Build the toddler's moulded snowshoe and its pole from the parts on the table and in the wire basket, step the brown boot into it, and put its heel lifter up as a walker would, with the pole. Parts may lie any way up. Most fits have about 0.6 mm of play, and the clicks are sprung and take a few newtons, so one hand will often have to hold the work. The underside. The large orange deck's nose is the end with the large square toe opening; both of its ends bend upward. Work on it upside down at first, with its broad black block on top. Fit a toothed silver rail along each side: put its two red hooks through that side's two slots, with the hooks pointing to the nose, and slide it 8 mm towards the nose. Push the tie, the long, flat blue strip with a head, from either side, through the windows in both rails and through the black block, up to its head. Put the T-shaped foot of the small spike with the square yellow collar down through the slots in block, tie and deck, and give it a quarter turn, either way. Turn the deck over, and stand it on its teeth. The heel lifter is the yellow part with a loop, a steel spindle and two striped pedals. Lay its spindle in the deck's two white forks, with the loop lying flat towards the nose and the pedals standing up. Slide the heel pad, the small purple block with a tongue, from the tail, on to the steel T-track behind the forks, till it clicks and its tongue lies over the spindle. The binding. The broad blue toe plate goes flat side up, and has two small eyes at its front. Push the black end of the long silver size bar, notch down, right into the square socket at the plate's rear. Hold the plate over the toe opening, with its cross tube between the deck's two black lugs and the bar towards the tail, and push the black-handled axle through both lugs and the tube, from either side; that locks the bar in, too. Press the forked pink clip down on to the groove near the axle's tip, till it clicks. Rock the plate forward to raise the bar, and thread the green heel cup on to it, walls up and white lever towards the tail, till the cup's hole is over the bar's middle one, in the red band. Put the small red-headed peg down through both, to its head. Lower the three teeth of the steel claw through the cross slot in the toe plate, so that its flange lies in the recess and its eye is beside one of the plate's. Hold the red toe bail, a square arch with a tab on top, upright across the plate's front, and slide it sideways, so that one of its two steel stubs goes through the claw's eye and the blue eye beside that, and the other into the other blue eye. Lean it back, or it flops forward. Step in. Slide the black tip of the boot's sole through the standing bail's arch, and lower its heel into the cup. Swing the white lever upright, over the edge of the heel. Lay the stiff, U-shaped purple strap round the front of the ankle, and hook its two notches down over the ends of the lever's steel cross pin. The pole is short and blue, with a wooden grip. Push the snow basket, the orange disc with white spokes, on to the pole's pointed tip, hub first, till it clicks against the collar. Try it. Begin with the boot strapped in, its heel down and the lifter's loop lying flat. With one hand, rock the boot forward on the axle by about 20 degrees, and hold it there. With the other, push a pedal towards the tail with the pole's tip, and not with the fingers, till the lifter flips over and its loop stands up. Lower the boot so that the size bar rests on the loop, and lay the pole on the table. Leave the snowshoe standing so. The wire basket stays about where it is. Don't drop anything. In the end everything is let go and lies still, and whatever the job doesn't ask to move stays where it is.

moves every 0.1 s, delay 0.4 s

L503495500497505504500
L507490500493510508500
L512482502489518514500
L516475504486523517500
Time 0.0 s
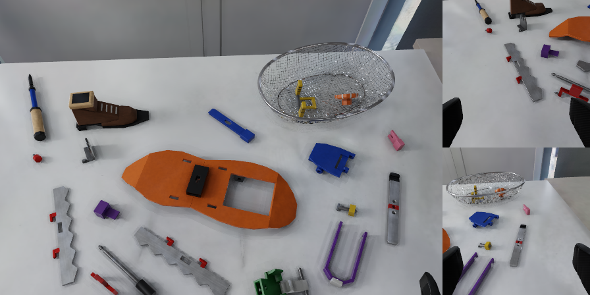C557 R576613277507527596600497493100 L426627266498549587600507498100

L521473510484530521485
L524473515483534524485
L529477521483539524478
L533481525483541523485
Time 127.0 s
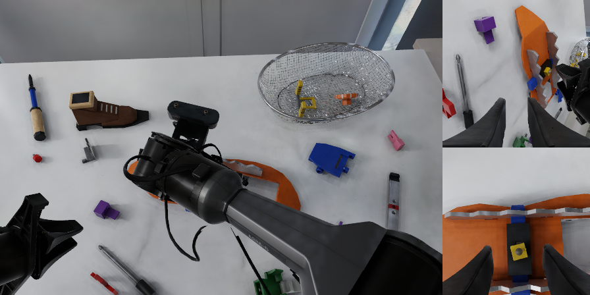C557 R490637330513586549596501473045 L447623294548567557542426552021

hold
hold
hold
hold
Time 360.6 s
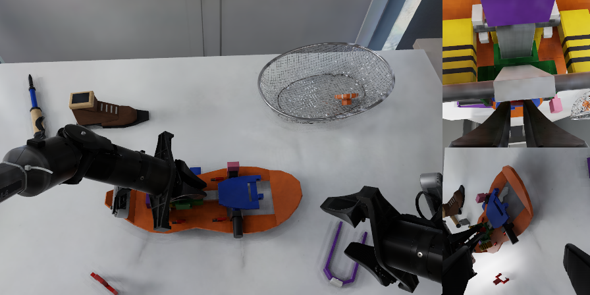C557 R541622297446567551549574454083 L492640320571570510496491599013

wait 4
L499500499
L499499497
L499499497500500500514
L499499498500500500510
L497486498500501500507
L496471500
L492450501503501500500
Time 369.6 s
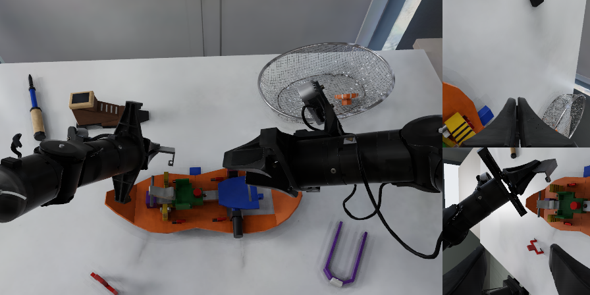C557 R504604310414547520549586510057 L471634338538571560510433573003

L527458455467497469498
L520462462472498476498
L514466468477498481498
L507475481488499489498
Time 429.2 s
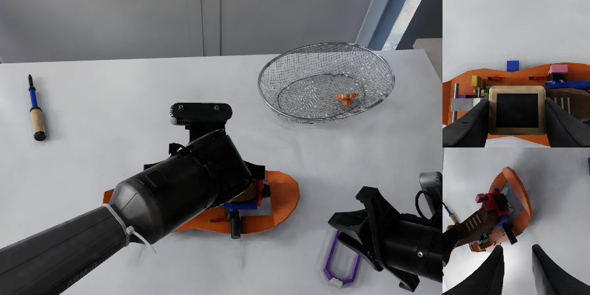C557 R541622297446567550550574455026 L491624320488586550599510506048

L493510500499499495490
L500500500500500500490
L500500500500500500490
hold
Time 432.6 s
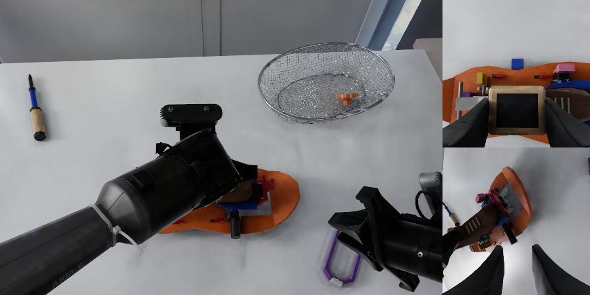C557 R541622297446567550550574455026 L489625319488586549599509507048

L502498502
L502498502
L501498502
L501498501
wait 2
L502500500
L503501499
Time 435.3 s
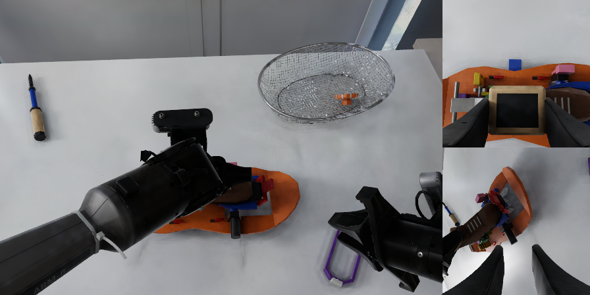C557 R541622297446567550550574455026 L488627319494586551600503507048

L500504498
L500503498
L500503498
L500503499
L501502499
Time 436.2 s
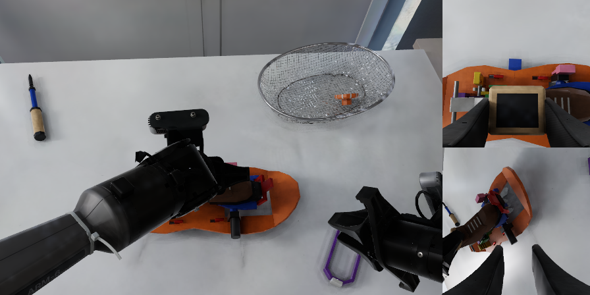C557 R541622297446567550550574455026 L488627319495586551600501508048

hold
L500498499
L499496499
L499496499500500500519
L499497499500500500519
L500486492500500500516
L500474486
L499461480501500501485
L499453475501500501485
L487469479494501502469
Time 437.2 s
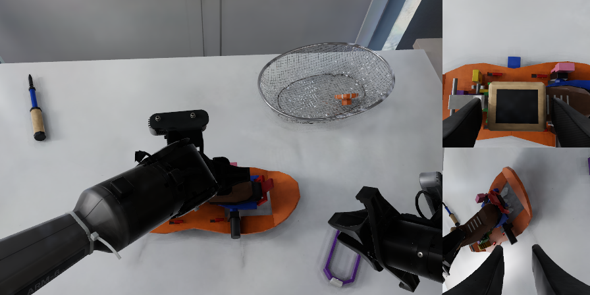C557 R541622297446567550550574455026 L488627319496587550600499509065

L475488484486502503477
L467510490479503502468
L463521493476504500479
L462528495473506491484
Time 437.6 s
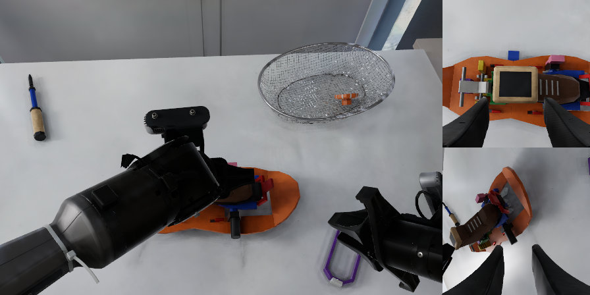C557 R541622297446567550550574455026 L489618313496587549600500508045

L459536495469508484494
L461533501472508473500
L466526507478507465500
L470513519492503461500
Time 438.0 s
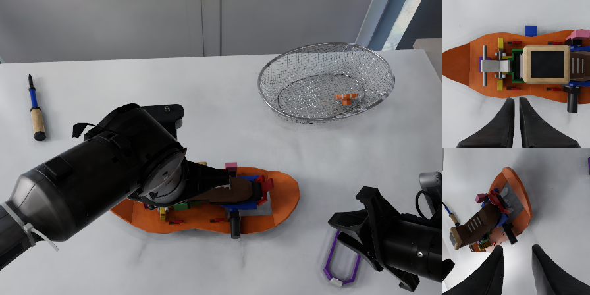C557 R541622297446567550550574455026 L479621309499596529600499506003

L473504528502500460500
L491509522506499472500
L508516514505500484500
L514514505503502494500
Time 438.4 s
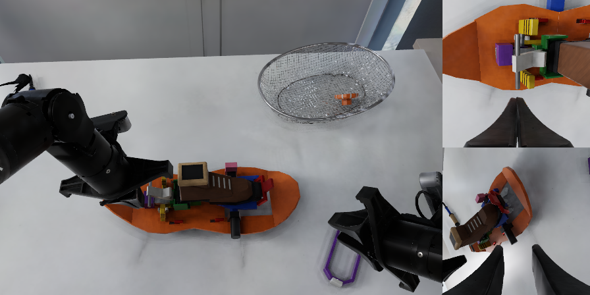C557 R541622297446567550550574455026 L466631310531595502595469506000

L510507501502502498500
L504501500
L502499500
hold
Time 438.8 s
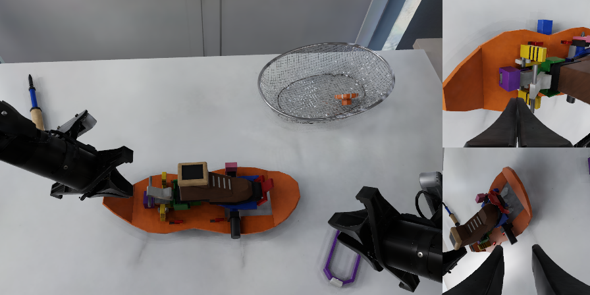C557 R541622297446567550550574455026 L462635316557582506582443508000

L502499499
hold
hold
hold
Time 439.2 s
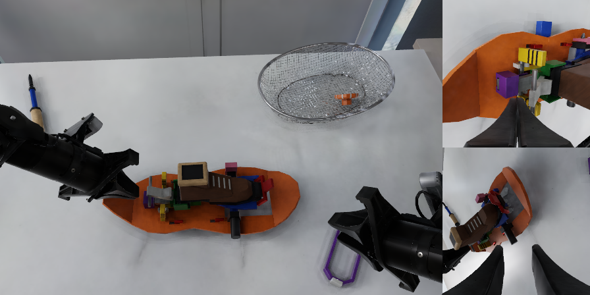C557 R541622297446567550550574455026 L464637317558581507581442507000

hold
hold
L501501501
L503504502500501500500
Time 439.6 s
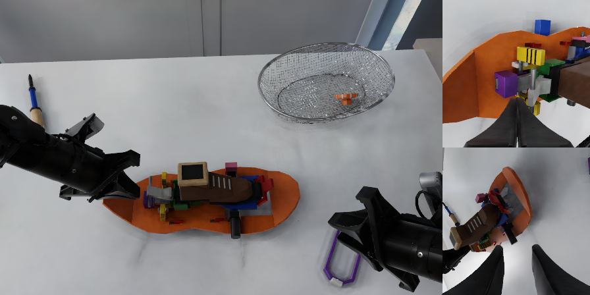C557 R541622297446567550550574455026 L464637317558581507581442506000

L504506503
L504506503
L504507503
L504506504
L504507504
L505508503
L505508502
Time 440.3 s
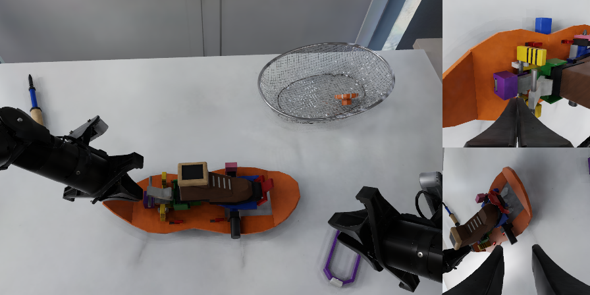C557 R541622297446567550550574455026 L465639316558581506581442505000

L504506502
L503502501
L504498500499501500500
L504496500
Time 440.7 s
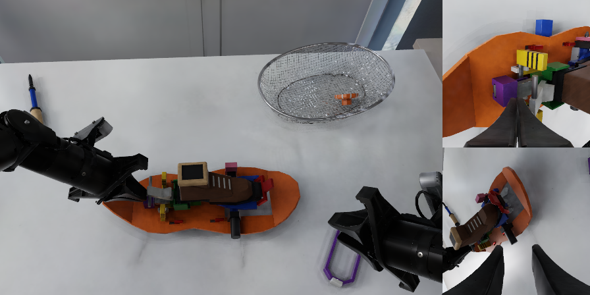C557 R541622297446567550550574455026 L467640317558581506581442505000

L505494500
L505492500
L504492499
L505491499
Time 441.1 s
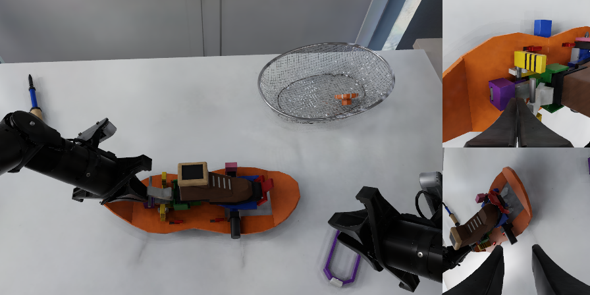C557 R541622297446567550550574455026 L468641317558581506581442504000

L507489499
L507489498
L508489498
L509489498
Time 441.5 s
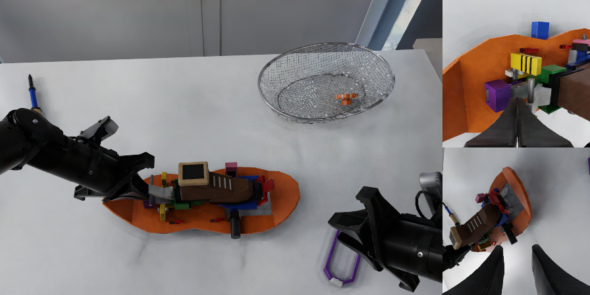C557 R541622297446567550550574455026 L469640318558582506581442505000

L508491498
L508491499
L508491499
L507491499
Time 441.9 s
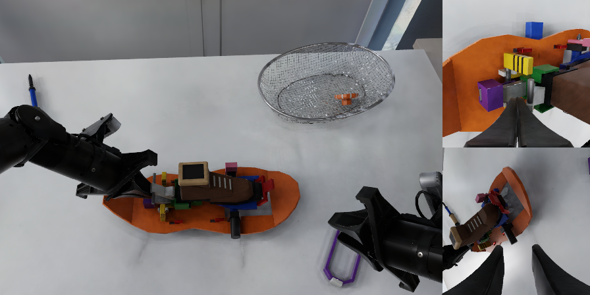C557 R541622297446567550550574455026 L470639318558582506581442505000

L507491499
L507491499
L508491499
L508492499
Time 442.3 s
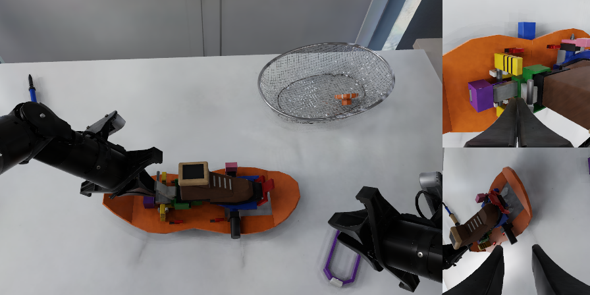C557 R541622297446567550550574455026 L472637318558581506581442505000

L508492498
L507492498
L506493499
L505494500501501499500
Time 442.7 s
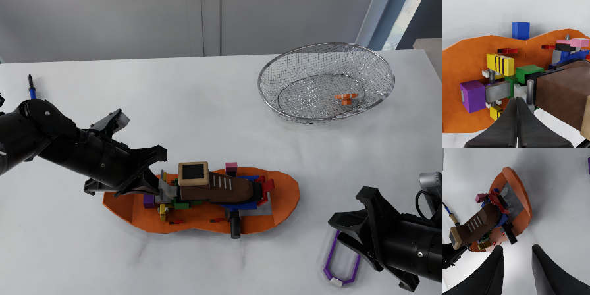C557 R541622297446567550550574455026 L474636318558581506581442505000

L504495500
L503495500
L503495500
L503495500
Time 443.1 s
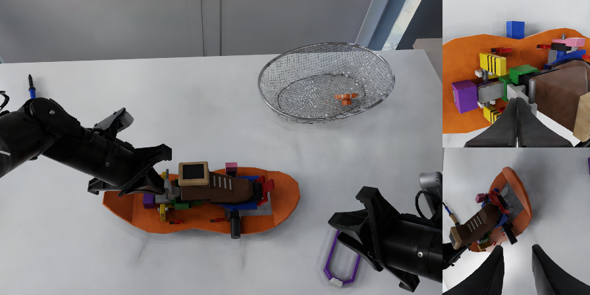C557 R541622297446567550550574455026 L476636318558581506581442505000

L503495500
L502496500
L502496501
L501497501
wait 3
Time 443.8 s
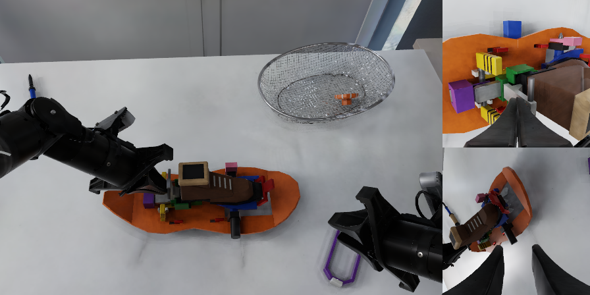C557 R541622297446567550550574455026 L476635318558581506581442504000

hold
L500501499
L501501500
L502501500
L502501500
L502501500
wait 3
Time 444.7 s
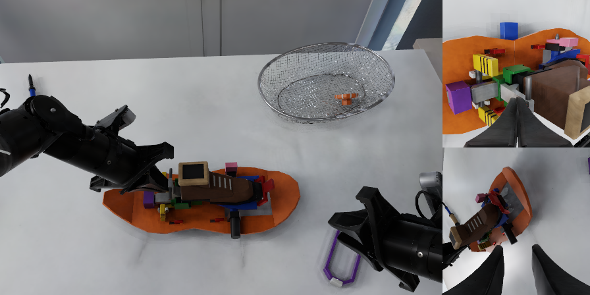C557 R541622297446567550550574455026 L477634319558581506581441504000

hold
hold
R498505506501501496500 L490492500
R496511512503502493500 L479483500501501500500
R497523518504505486512 L465473499
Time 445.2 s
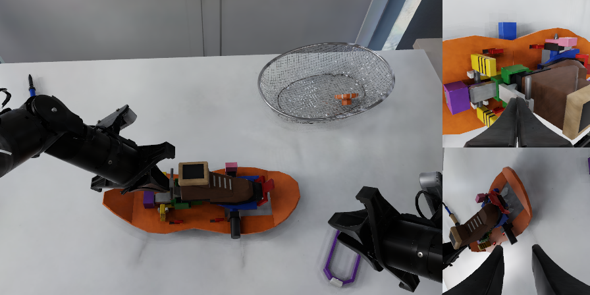C557 R541622297446567550550574455026 L477634319558581506581441504000

R499533522504507481512 L453467500
R504541516503508474530 L473486501501500502500
R508546511502508470525 L498506500500499503500
R517548501501507462519 L508513499
R524550494501507456507 L505511499
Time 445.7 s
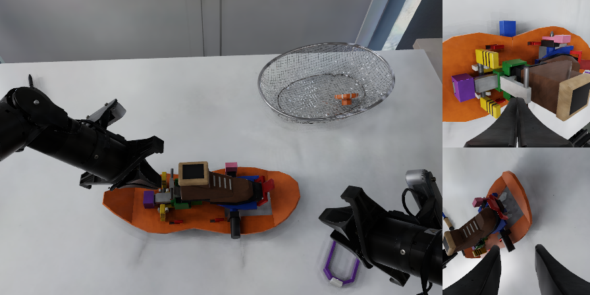C557 R539626300452570553555571457034 L472629318560580506580440504000

R533542486501505452500 L498509501
R538531483502503451500 L495508502
R534516486503501459500 L495508502
R529507488504500466500 L494508502
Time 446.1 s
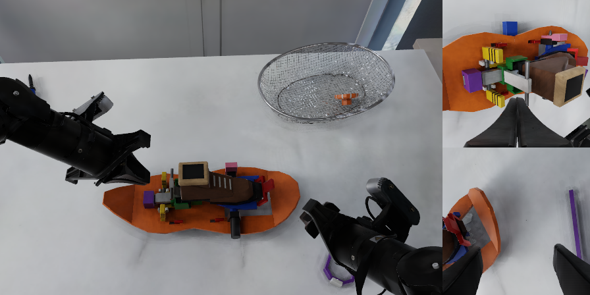C557 R540640303481579558574551456066 L470626318559580505580441503000

R519501493503500479500 L495506501
R512500497502501488500 L496504501
R507500499501501494500 L497502501
R505500499500500496500 L498501501
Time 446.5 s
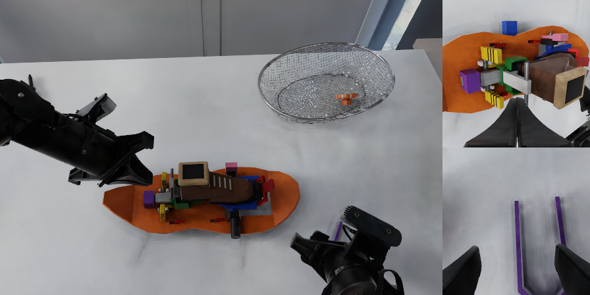C557 R550650298520577561589512456067 L471627318559581506581441503000

R504500500
R503500500
R503500500
R502500500
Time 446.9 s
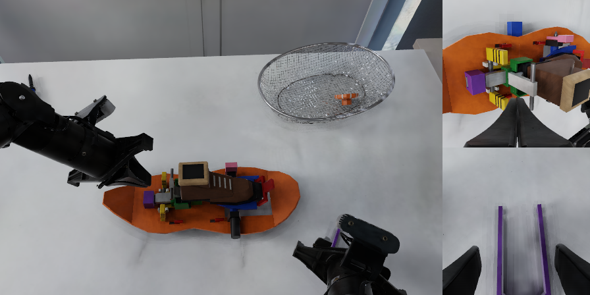C557 R553650297529572563590503456067 L470628318558581506581442504000

hold
hold
hold
R502505502
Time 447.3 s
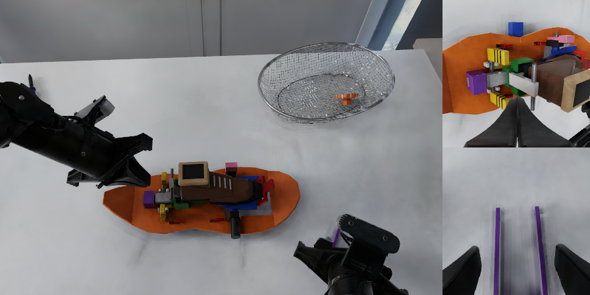C557 R554650297530572563590501456067 L470628318558581506581442504000

R504509505
R503508505
R503508507
R502508507
R502508507
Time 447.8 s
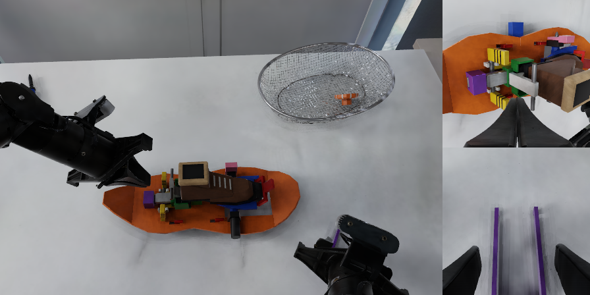C557 R554651297531571563590499456067 L470628318558581506581442504000

R500506505
R499506505
R499506506501500503500
R499506506
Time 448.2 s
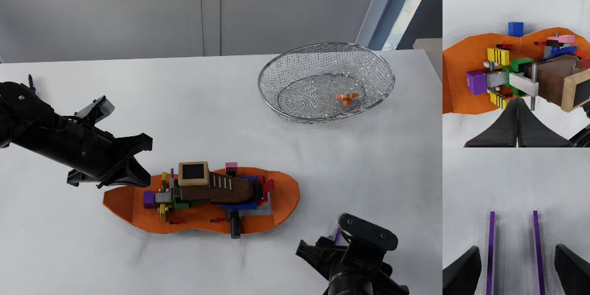C557 R556653299532571563590498456067 L470628318558581506581442504000

R499505506
R499505505
R499504503500500502460
R498502502500500502460
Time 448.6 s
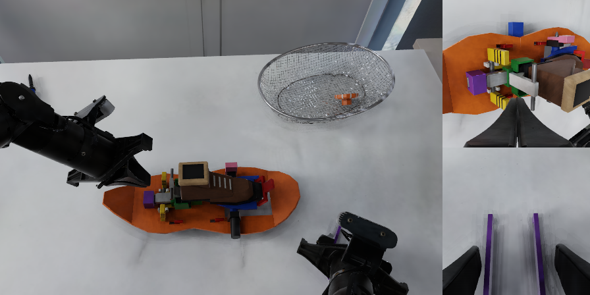C557 R556655300532571563590498456067 L470628318558581506581442504000

R498501502500500502460
R498501501500501502460
R498501501500501502460
R498501501500500502460
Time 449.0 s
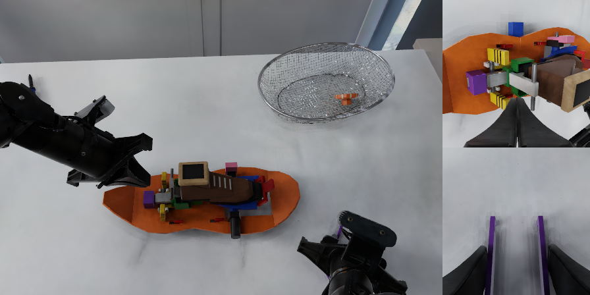C557 R557656302532570564590499456052 L470628318558581506581442504000

R498501501
R498501501
R498501500
R498501499
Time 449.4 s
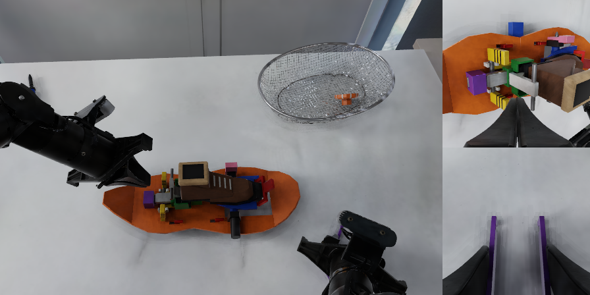C557 R557656302532570564590499456050 L470628318558581506581442504000

R498501500
R498501500
R498501499
R498501499
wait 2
R498489501
R497476504501499501490
R482459511503494507490
R471445517505490513490
R452441526506480517490
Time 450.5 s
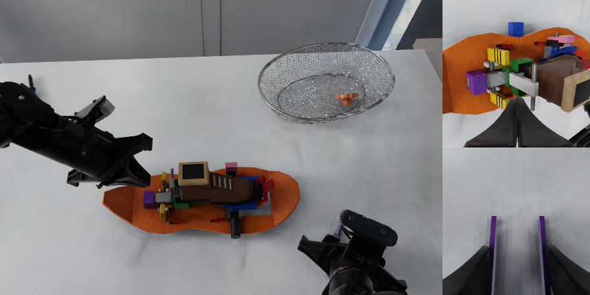C557 R557656302531571564590501456050 L470628318558581506581442504000

R438442531507472518490
R430446533507462513490
R428447533509456508490
R434447529512450502490
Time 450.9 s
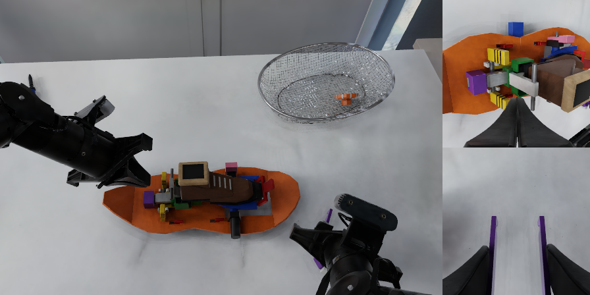C557 R547645305515573566592513464050 L470628318558581506581442504000

R440447525515448498490
R453452518517448494490
R462458512519448491490
R475464506521449489490
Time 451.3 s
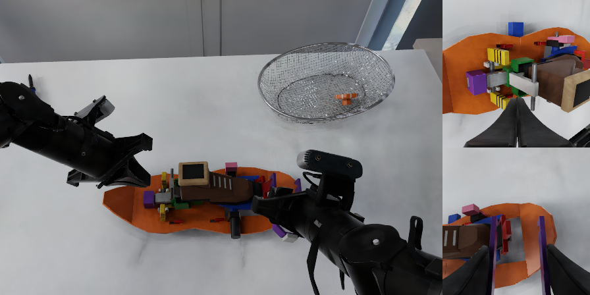C557 R523629315473569568595532504050 L470628318558581506581442504000

R484468503522450489490
R498476499522451488490
R508484496522451488490
R521508498516453489490
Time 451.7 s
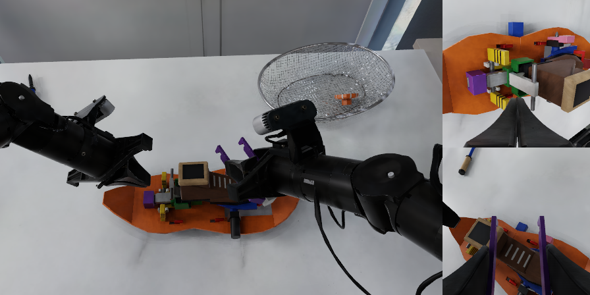C557 R506613320438559551575525561050 L470628318558581506581442504000

R531530501511456489490
R526554506503469491490
R517567509498481493490
R496557508498492497490
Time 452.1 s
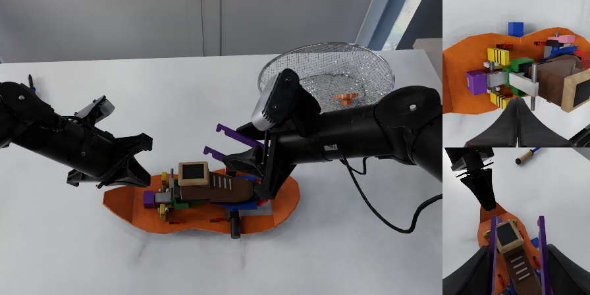C557 R504606320422558523530502595050 L470628318558581506581442504000

R480541506501497499490
R482519506503500500490
R487506506504501501490
R494500506503502501490
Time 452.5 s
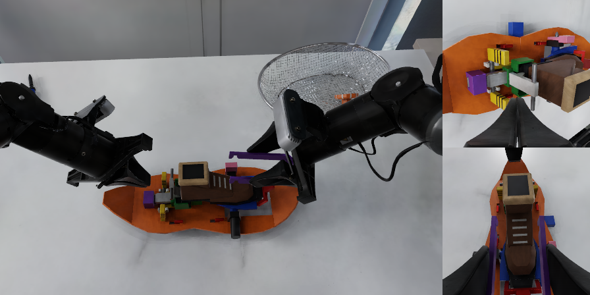C557 R511621320423564497497500600050 L470628318558581506581442504000

R498499507503503501490
R499499507503503501490
R499499507503503501490
R499500505503502501490
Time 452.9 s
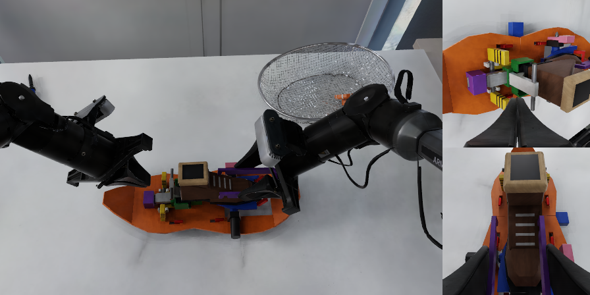C557 R507631319425565492491503600050 L470628318558581506581442504000

R499500503
hold
hold
hold
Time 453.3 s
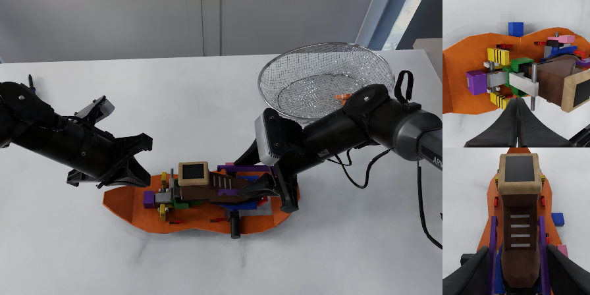C557 R507631320424565494493501600050 L470628318558581506581442504000

hold
R500499500500499498490
R501498500500497497490
R491497500500498497490
R482497500
R474497499
R471498500
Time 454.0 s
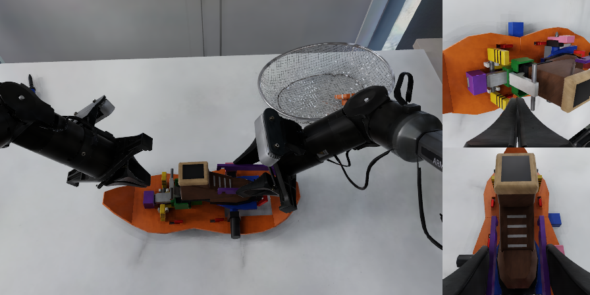C557 R506631321424565495493499600050 L470628318558581506581442504000

R472500501
R474500502
R482501502
R485500502
